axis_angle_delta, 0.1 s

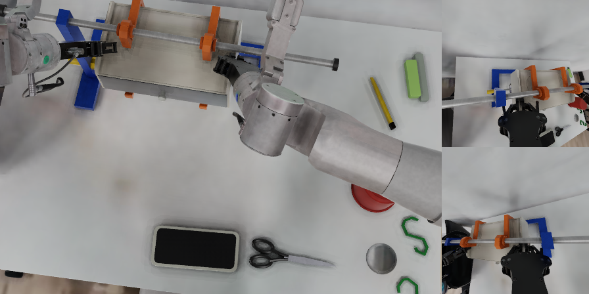R 519 40 202, 63 24 -74, -5 -94 -35, 7. L 515 278 200, 48 -32 -82, -3 -94 34, 7. Camera 129 14 1100, 25 3 -97, 13 -99 0

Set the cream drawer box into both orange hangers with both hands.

right position: 0.0 0.2 -0.2; rotation: 0.97 0.16 0.19 0.3; gripper: 0.0
left position: 0.2 -0.3 0.0; rotation: -0.85 -0.50 0.14 0.8; gripper: 0.0
